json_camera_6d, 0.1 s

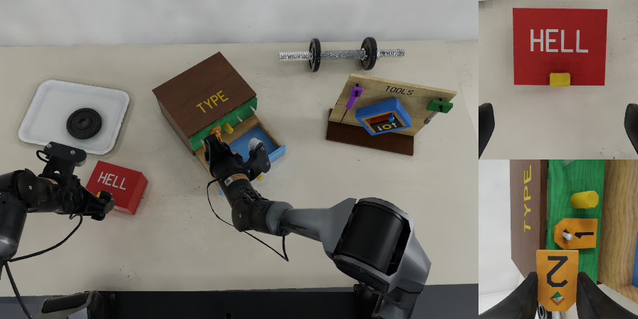R -60 -31 818, -39 -60 70, 26 66 70, 29. L -317 78 734, 6 14 99, 96 26 -10, 104. Camera 865, 1 -38 -92
{"right": {"position": [-0.060, -0.031, 0.818], "rotation": [0.884, -0.457, 0.097, 0.264, 0.660, 0.704], "gripper": 0.029}, "left": {"position": [-0.317, 0.078, 0.734], "rotation": [0.266, -0.957, 0.116, 0.962, 0.255, -0.099], "gripper": 0.104}}

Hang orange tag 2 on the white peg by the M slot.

{"right": {"position": [-0.062, -0.029, 0.826], "rotation": [0.898, -0.429, 0.098, 0.234, 0.655, 0.718], "gripper": 0.019}, "left": {"position": [-0.317, 0.078, 0.734], "rotation": [0.265, -0.957, 0.116, 0.962, 0.254, -0.099], "gripper": 0.105}}
